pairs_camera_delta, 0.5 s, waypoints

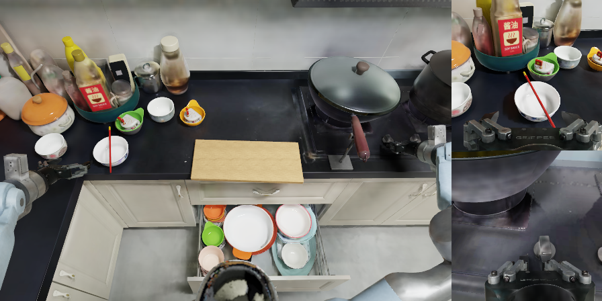R 640 -28 1072, -10 -16 98, 99 -11 8, 19. L -475 30 865, 7 -29 96, 100 7 -5, 99. Camera 891, 0 -58 -82

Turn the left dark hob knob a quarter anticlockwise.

R: position x=+11 y=-1 z=+0 rotation rx=+0.1 ry=+0.1 rz=+0.1 grip=-1 | L: position x=+0 y=+0 z=+0 rotation rx=+0.0 ry=-0.1 rz=+0.0 grip=+1
